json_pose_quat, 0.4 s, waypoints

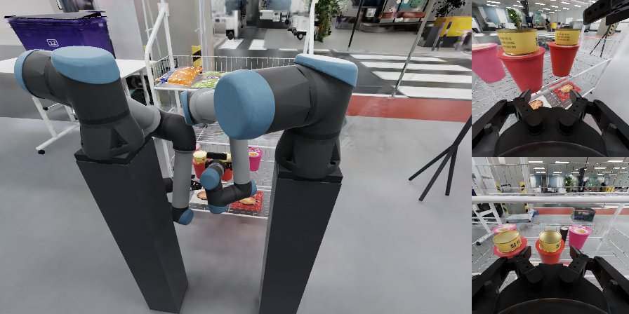R 460 60 -356, 93 1 -36, 1 -100 0, 85. L 444 193 -483, 75 -52 -41, -57 -82 0, 85. Camera -466 -144 323, 82 12 -57, 14 -99 0
{"right": {"position": [0.460, 0.060, -0.356], "rotation": [0.001, -0.824, -0.003, -0.567], "gripper": 0.085}, "left": {"position": [0.444, 0.193, -0.483], "rotation": [0.161, 0.802, -0.252, 0.518], "gripper": 0.085}}

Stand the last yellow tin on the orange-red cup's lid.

{"done": true}
